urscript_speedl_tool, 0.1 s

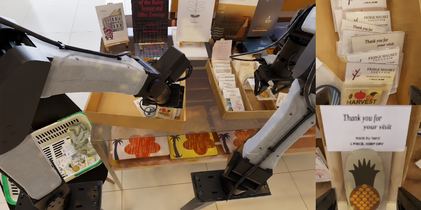R 383 482 397, 0 100 -9, 100 1 9, 60. L 49 499 365, 24 86 44, 97 -18 -19, 76. Camera 572, 4 82 56, 100 -4 0

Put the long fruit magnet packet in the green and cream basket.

speedl(in_tool([-0.002, 0.000, 0.024, 0.00, 0.00, 0.00]), a=5) # right
rq_move(111) # right
speedl(in_tool([-0.001, 0.003, 0.025, 0.00, 0.00, 0.00]), a=5) # left
rq_move(56) # left
